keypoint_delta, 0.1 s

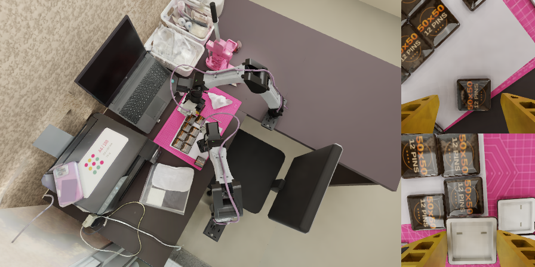R -41 1099 421, -16 95 -26, -85 0 52, 48. L 41 1092 240, -10 95 28, 92 -1 38, 67. Camera 1147, 0 97 25, 100 0 0

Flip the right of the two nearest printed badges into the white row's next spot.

R503492498495498497505499489 L503505500500502492507501498
